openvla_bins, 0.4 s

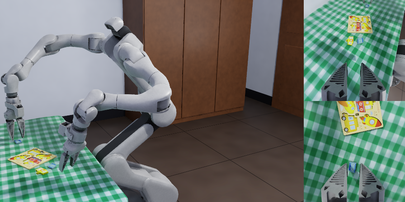R -770 205 1992, 0 96 29, -72 20 -66, 50. L -393 302 1608, -35 79 50, 57 -25 78, 53. Base. Camera 839, 0 -95 -30

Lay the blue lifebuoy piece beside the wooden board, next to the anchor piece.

127 128 130 130 128 129 110 128 128 128 128 128 128 116 128 128 128
